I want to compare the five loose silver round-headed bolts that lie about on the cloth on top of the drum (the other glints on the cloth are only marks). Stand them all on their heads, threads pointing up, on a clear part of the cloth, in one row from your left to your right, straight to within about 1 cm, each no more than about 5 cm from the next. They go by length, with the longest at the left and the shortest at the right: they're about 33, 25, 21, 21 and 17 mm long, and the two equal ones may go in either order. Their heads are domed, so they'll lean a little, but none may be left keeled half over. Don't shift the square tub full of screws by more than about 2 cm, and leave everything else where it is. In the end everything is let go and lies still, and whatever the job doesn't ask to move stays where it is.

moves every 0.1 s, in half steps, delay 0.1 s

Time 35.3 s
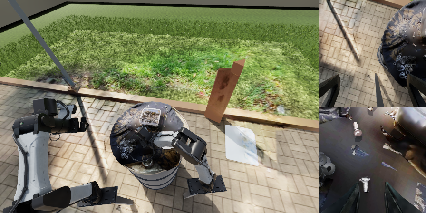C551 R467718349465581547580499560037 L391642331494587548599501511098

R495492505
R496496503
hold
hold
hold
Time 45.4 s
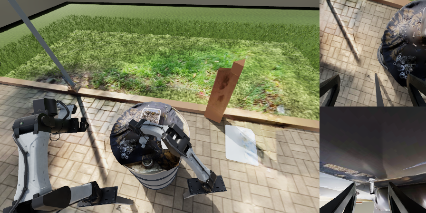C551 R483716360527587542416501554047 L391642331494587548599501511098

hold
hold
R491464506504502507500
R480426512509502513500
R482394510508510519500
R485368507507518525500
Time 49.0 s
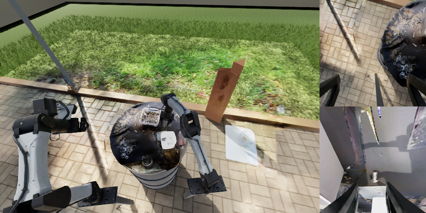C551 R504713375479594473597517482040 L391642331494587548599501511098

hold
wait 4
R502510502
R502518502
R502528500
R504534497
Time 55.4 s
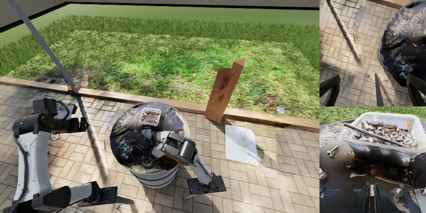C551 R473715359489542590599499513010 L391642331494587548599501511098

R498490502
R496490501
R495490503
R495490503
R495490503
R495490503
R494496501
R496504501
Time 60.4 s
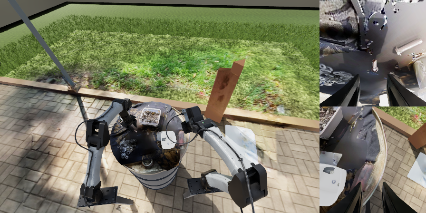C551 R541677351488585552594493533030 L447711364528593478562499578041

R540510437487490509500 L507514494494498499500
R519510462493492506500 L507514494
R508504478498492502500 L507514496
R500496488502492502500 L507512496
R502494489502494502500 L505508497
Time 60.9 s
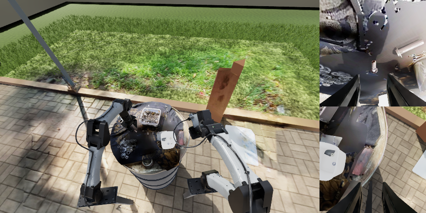C551 R547679343483588545593500536030 L447712364529593477562500579041

R504494489
R504494489
R502496491
R503498493
hold
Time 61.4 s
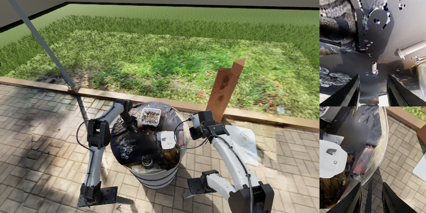C551 R547678342482587545593500538030 L448713364529593476561501579041

hold
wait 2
L500508502
L502518500
L504526497
L502532489
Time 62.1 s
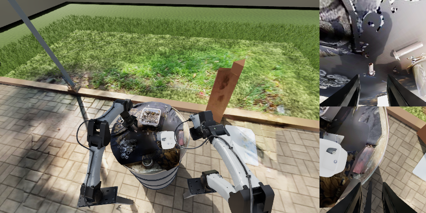C551 R547678342482587545592500538030 L448713365530593479561498579041

L501534484492500502488
L500536482492500502489
L498528482492500502495
L498522480492500502500
L498518482492500502500
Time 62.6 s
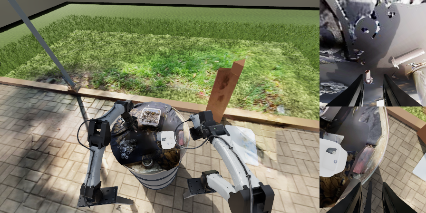C551 R547678342482587545592500538030 L449716366530593480561498579030

L498516482492500502500
L499514484492500502500
L499514484492500502500
L497514486494500501500
L498510490
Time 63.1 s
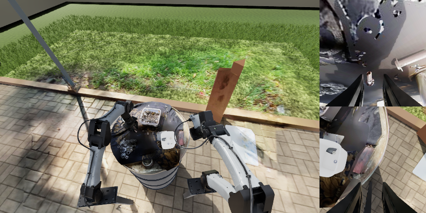C551 R547678342482587545592500538030 L449717365530593478561499579030

L499504494
hold
hold
L500502500500500500490
L500504500500500500490
L500504500500500500484
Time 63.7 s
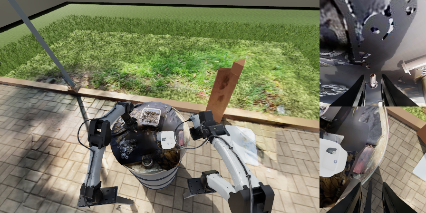C551 R547678342482587545592500538030 L449718364529593477561500579023

L498504500500500500488
L498504498500500502495
L498504498
L498504498
L498504498
L498468511508502500500
L501430524516502499500
L499404527524506505500
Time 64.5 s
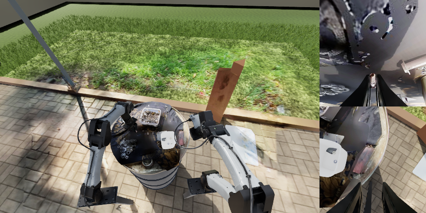C551 R547678342482587545592500538030 L449718363530592476561500579012

L500380529533510510500
L502360522554524526500
L506340519573536536500
L507350525588548552500
L502378532596550560500
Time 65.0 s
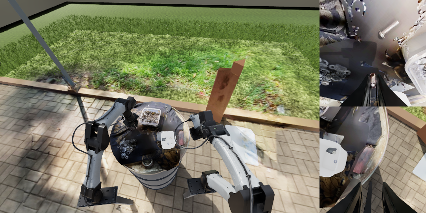C551 R547678342482587545592500538030 L453702365518598495571490569012

L492422532592544569500
L481448526584536573500
L479458518580526574500
L480458510579518570500
L483464495576510562500
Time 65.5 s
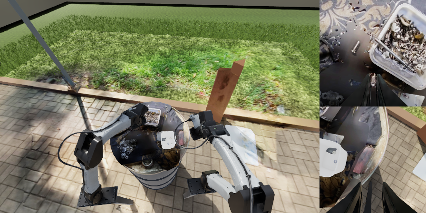C551 R547678342482587545592500538030 L460697370492586550592486537012

L484470483570502555500
L483500467559496547500
L485526458549494541500
L483532457539492533500
L483538457532492526500
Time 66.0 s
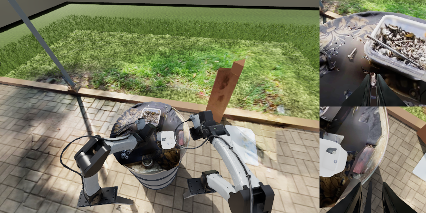C551 R547678342482587545592500538030 L464704364480555581596495527012

L481538469520494520500
L484532481513494514500
L487512495508494511500
L490496502508496509500
L493482506507496505500
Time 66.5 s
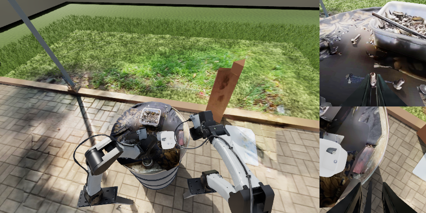C551 R547678342482587545592500538030 L463714358477546586596499527012

L493482506505496505500
L493482506505496505500
L493482506505496505500
L495484505505496505500
L497486505
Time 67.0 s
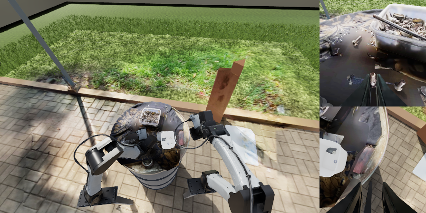C551 R547678342482587545592500538030 L463714358475544586596500528012

L499488504
L503490504
L505492503
L505492505
L505492505
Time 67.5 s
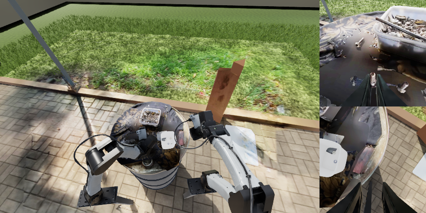C551 R547678342482587545592500538030 L462713358473543586596502529012

L505492505
L505492503
L505494503
L504494501
L502496502
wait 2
L502504500
L502510500
L502516500
L502520500
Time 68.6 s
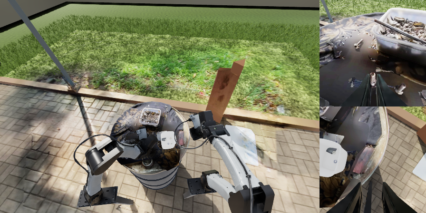C551 R547678342482587545592500538030 L462712358474542587596500529012

L500526498
L497528496
L497530496
L497530495
L497530495
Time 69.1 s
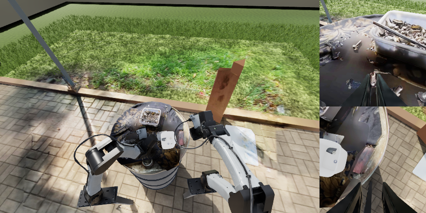C551 R547678342482587545592500538030 L463712359474541587596498529012

L497528495
L497528495
L497522496
L497512496
L500506498
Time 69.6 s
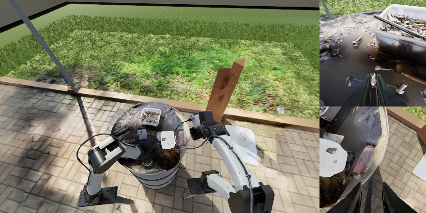C551 R547678342482587545592500538030 L462715359474542587596500529012

L500504498
L500504498
L498504498
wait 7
L498502498500500500520
L498502498500500500520
L498502498498500500511
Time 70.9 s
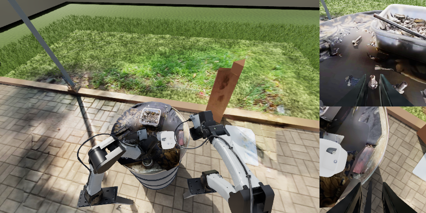C551 R547678342482587545592500538030 L463715359474542587596500529025

hold
hold
hold
L510462510505500495500
L522424520510500488500
L529394521509504486500
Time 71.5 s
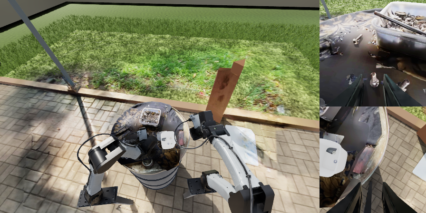C551 R547678341482587545592500538030 L462716358474543586596501529030

L536364525509506484500
L540352527497512486500
L542356526484518491500
L536370536468526492509
L524380548458532492509
